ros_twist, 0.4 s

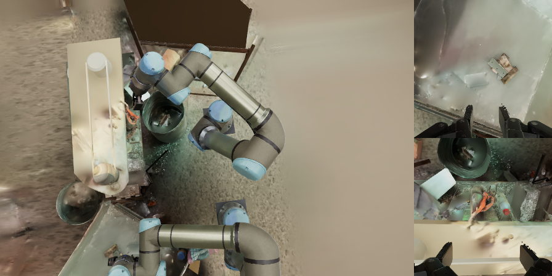R 375 -321 891, 45 4 -89, -1 100 4, 88. L 497 346 733, 19 0 -98, 96 -19 19, 37. Camera 112 84 2060, -2 -16 -99, -99 13 0

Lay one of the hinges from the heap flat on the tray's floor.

right_twist: {linear: {x: 0.000, y: 0.000, z: 0.000}, angular: {x: 0.00, y: 0.00, z: 0.00}}
right_gripper: {position: 0.088}
left_twist: {linear: {x: 0.096, y: 0.023, z: -0.134}, angular: {x: 0.18, y: 0.23, z: -1.37}}
left_gripper: {position: 0.037}
